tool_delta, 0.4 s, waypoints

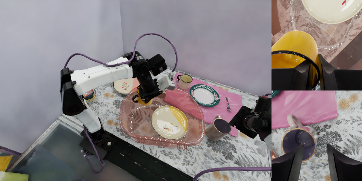R 488 566 253, 41 76 50, 74 4 -67, 44. L 62 518 366, 37 93 4, 15 -1 -99, 8. Camera 726, 0 77 64, 100 -1 0

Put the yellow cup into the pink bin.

R500500500500500500501 L461495587494497506492
